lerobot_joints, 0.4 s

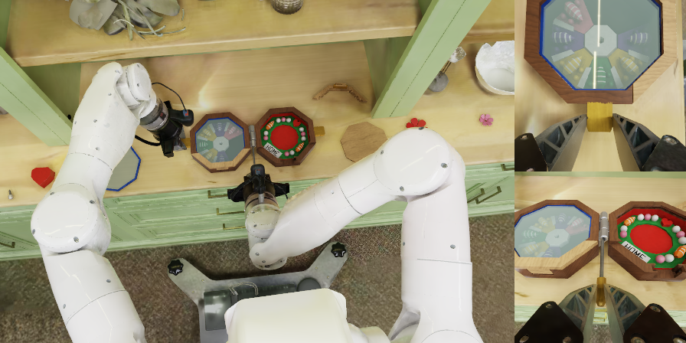R joints 8 -78 -39 -117 136 -36 -69, 435 0 243, 71 0 -71, 0 -100 -1, 10. L joints 7 -63 7 -42 -20 10 -76, 557 186 235, -1 -26 -97, -100 1 1, 26. Camera 89 35 1233, 34 -4 -94, -11 -99 0
{"right_j1.pos": 8.1, "right_j2.pos": -77.9, "right_j3.pos": -39.3, "right_j4.pos": -117.0, "right_j5.pos": 136.5, "right_j6.pos": -35.8, "right_j7.pos": -69.0, "right_grip.pos": 12, "left_j1.pos": 6.8, "left_j2.pos": -63.1, "left_j3.pos": 7.0, "left_j4.pos": -41.9, "left_j5.pos": -20.4, "left_j6.pos": 10.1, "left_j7.pos": -76.1, "left_grip.pos": 30}

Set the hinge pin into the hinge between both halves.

{"right_j1.pos": 8.1, "right_j2.pos": -77.6, "right_j3.pos": -39.3, "right_j4.pos": -116.2, "right_j5.pos": 136.7, "right_j6.pos": -35.2, "right_j7.pos": -68.5, "right_grip.pos": 0, "left_j1.pos": 6.8, "left_j2.pos": -63.1, "left_j3.pos": 7.0, "left_j4.pos": -41.9, "left_j5.pos": -20.4, "left_j6.pos": 10.1, "left_j7.pos": -76.1, "left_grip.pos": 0}
